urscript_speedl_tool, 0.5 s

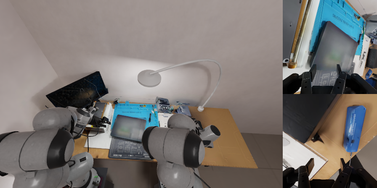R 401 1012 290, -16 99 -3, 57 7 -82, 67. L -254 950 462, 61 78 13, 76 -62 17, 54. Camera 1086, 2 76 65, 100 -3 0

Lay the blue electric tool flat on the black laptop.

speedl(in_tool([0.017, 0.022, -0.001, -0.05, 0.01, 0.06]), a=5) # right
rq_move(62) # right
speedl(in_tool([0.002, 0.002, -0.004, 0.00, -0.01, 0.00]), a=5) # left
rq_move(98) # left
